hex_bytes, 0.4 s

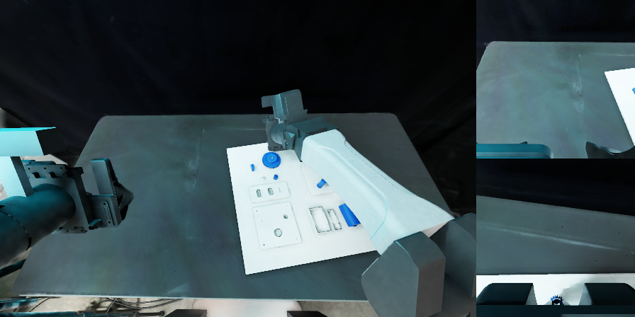R 104 498 345, -9 75 66, 99 -1 14, 12. L -243 319 109, -1 67 75, 100 1 1, 74. Camera 552, -2 86 51, 100 2 0

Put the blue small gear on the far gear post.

7BC807875800800800FFF800800800800800800000
